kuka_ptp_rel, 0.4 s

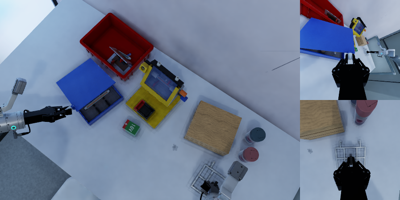R joints 79 62 -91 -92 122 47 -42, 505 -329 39, 35 0 -94, 2 -100 0, 10. L joints -54 94 92 -124 -117 -11 -10, 405 221 131, 76 -55 -34, -18 -69 70, 17. Camera 383 -143 1030, 23 17 -96, 60 -80 0

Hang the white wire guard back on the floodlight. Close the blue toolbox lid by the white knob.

R: PTP_REL {A1 0.78, A2 0.17, A3 0.07, A4 -0.27, A5 1.00, A6 0.55, A7 -0.73}
R: GRIP(0.0)
L: PTP_REL {A1 3.65, A2 -7.68, A3 3.67, A4 2.05, A5 9.81, A6 -8.73, A7 7.48}
L: GRIP(0.0)
